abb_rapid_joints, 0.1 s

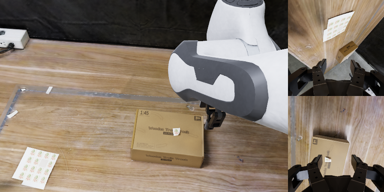R joints 19 12 -7 -117 2 129 47, 573 -125 204, 0 0 -100, -99 -16 0, 60. L joints 34 19 15 -140 -66 102 -20, 383 398 114, 46 -79 -41, 76 11 64, 51. Camera 126 -1 804, 63 5 -77, 10 -100 1
T_ROB_R: MoveAbsJ [19.2,12.4,-7.4,-116.7,1.9,128.7,47.2], vmax, fine, tool0;
T_ROB_R: g_MoveTo 59.8;
T_ROB_L: MoveAbsJ [34.3,18.7,15.5,-139.8,-66.2,101.5,-20.2], vmax, fine, tool0;
T_ROB_L: g_MoveTo 50.8;

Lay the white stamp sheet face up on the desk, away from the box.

T_ROB_R: MoveAbsJ [19.3,12.9,-7.3,-116.5,2.2,129.2,47.1], vmax, fine, tool0;
T_ROB_R: g_MoveTo 59.9;
T_ROB_L: MoveAbsJ [34.2,19.1,15.4,-139.8,-66.6,101.6,-19.7], vmax, fine, tool0;
T_ROB_L: g_MoveTo 50.6;
